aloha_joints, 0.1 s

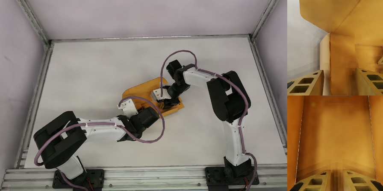R joints 26 124 83 -46 -38 -88, 317 -39 15, -24 56 -79, 92 40 1, 12. L joints -58 94 43 -10 -36 -79, 264 64 48, 71 -3 -71, 35 -85 39, 36. Camera -141 21 943, 49 2 -87, -1 -100 -3
[-1.009, 1.640, 0.757, -0.168, -0.631, -1.379, 0.38, 0.454, 2.170, 1.453, -0.810, -0.655, -1.529, 0.13]

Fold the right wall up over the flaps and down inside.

[-1.024, 1.730, 0.897, -0.404, -0.647, -1.392, 0.33, 0.452, 2.179, 1.453, -0.818, -0.624, -1.533, 0.12]
